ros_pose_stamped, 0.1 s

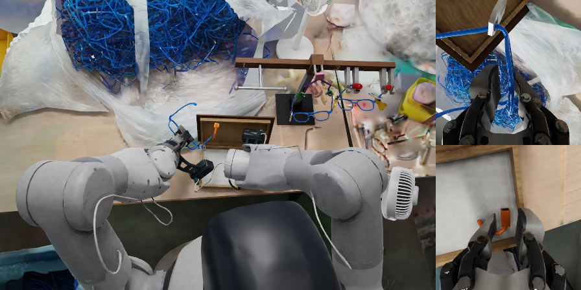R 358 -66 33, 23 -21 -95, -18 -97 17, 26. L 431 160 150, 67 -22 -71, -41 69 -60, 17. Camera 45 54 1144, 34 0 -94, 2 -100 0
right_pose: {position: {x: 0.3584, y: -0.0661, z: 0.0330}, orientation: {x: 0.984, y: -0.081, z: 0.127, w: 0.098}}
right_gripper: {position: 0.0261}
left_pose: {position: {x: 0.4309, y: 0.1603, z: 0.1497}, orientation: {x: -0.318, y: 0.867, z: -0.237, w: 0.301}}
left_gripper: {position: 0.0165}

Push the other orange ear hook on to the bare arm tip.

right_pose: {position: {x: 0.3568, y: -0.0643, z: 0.0269}, orientation: {x: 0.984, y: -0.081, z: 0.124, w: 0.094}}
right_gripper: {position: 0.0270}
left_pose: {position: {x: 0.4308, y: 0.1603, z: 0.1496}, orientation: {x: -0.318, y: 0.867, z: -0.237, w: 0.301}}
left_gripper: {position: 0.0000}
